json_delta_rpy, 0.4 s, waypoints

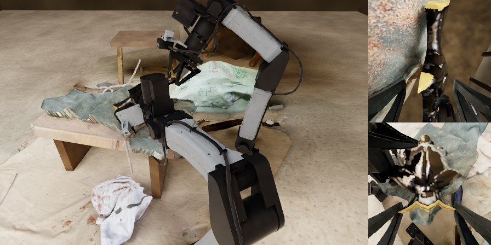R 250 -142 367, 41 44 -80, 66 -75 -7, 83. L 300 -48 331, 63 -75 -20, 41 11 90, 76. Camera -65 539 704, 32 -76 -56, -92 -38 -1

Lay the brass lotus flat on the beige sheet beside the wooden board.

{"right": {"position": {"x": 15.0, "y": -8.3, "z": 9.6}, "rotation": {"roll": -1.2, "pitch": -4.6, "yaw": -2.6}, "grip": 0.61}, "left": {"position": {"x": 32.9, "y": -29.7, "z": 4.1}, "rotation": {"roll": -2.4, "pitch": -0.9, "yaw": 2.3}}}
